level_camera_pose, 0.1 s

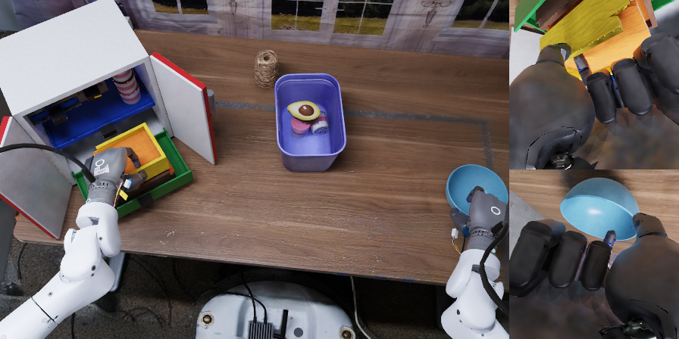R 502 1019 408, 11 92 37, -78 31 -54, 30, tips -55 -143 235, -52 -179 234, -22 -139 132, -6 -145 127, 10 -152 120. L -268 961 480, 23 93 28, -58 -10 81, 6, tips -47 160 218, -47 174 218, -24 151 121, -4 154 117, 18 153 117. Camera 1118, 0 90 45, 100 0 0
R626755352511592537422531446030t500500500i500500500m500500500r500500500l500500500 L433740370523593528442490581006t500500500i500500500m500500500r500500500l500500500

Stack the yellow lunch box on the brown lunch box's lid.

R626755352511592537422531446032 L433740371523593529443489581000
